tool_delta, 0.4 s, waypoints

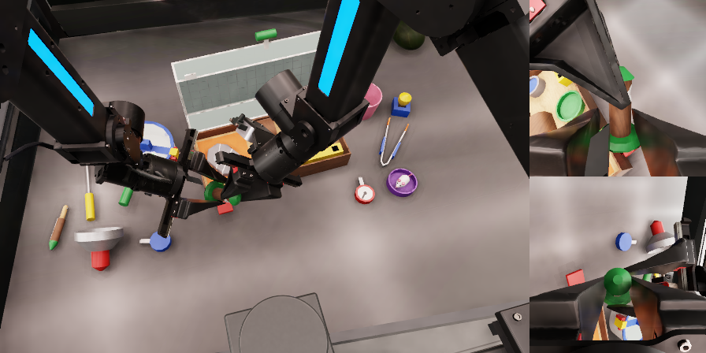R -55 572 277, -66 72 -19, -72 -69 -12, 22. L -75 586 290, 76 64 6, -26 39 -88, 31. Camera 713, 0 88 48, 100 0 0

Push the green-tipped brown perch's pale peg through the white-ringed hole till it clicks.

R499501500500500499478 L492505448498496501501
